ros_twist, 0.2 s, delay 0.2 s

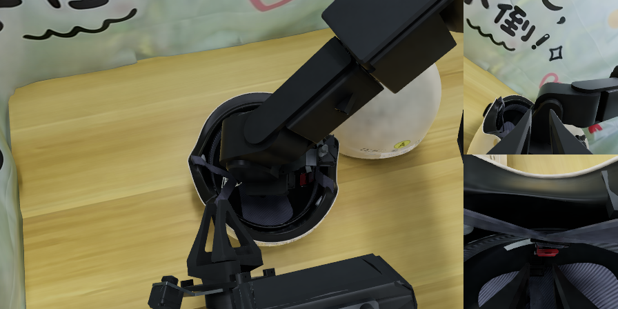R 274 -84 66, -12 -45 -88, -96 27 0, 25. L 211 43 227, 100 -7 4, -8 -71 70, 19. Camera 120 45 726, 30 -6 -95, -21 -98 0

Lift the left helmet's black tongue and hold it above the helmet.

right_twist: {linear: {x: -0.002, y: -0.015, z: -0.025}, angular: {x: 0.00, y: -0.02, z: 0.01}}
right_gripper: {position: 0.026}
left_twist: {linear: {x: 0.000, y: 0.000, z: 0.000}, angular: {x: 0.00, y: 0.00, z: 0.00}}
left_gripper: {position: 0.019}
